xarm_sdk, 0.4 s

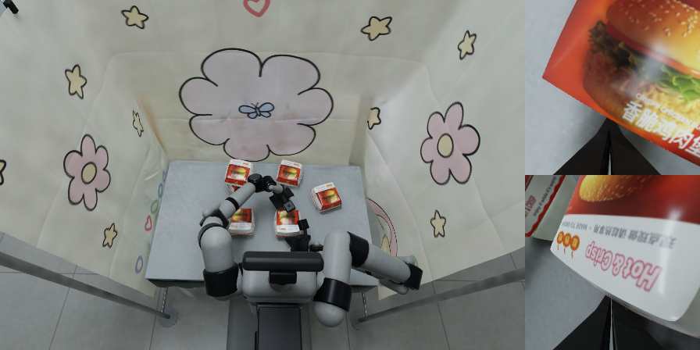R 256 -65 31, 42 67 -61, 39 -74 -54, 1. L 402 -65 41, -32 -36 -88, -48 86 -17, 0. Camera -169 44 1326, 51 1 -86, 2 -100 0
right.set_servo_cartesian([256.0, -65.0, 30.6, -138.6, -35.2, 0.9])
right.set_gripper_position(7)
left.set_servo_cartesian([401.6, -65.3, 40.8, -168.7, -26.7, -156.0])
left.set_gripper_position(0)

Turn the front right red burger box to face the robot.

right.set_servo_cartesian([248.8, -68.4, 42.4, -139.4, -36.6, 0.5])
right.set_gripper_position(12)
left.set_servo_cartesian([412.7, -67.3, 45.7, -168.8, -27.4, -156.3])
left.set_gripper_position(14)
